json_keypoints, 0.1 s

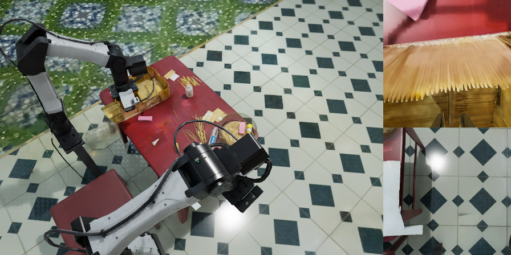R 277 -346 295, 44 1 -90, 2 -100 0, 98. L 267 232 54, -5 1 -100, -98 19 5, 12. Camera 46 -456 909, 34 41 -84, 77 -64 0
{"right": {"points": [224.4, -347.0, 402.2, 276.3, -287.0, 294.6, 278.5, -405.1, 294.6]}, "left": {"points": [273.4, 230.1, 173.4, 251.7, 234.9, 54.5, 282.9, 228.8, 52.8]}}

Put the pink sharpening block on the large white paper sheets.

{"right": {"points": [221.7, -293.4, 374.8, 270.6, -228.4, 268.5, 284.0, -345.9, 268.6]}, "left": {"points": [267.4, 238.7, 235.8, 249.1, 240.3, 116.2, 279.8, 237.1, 115.5]}}
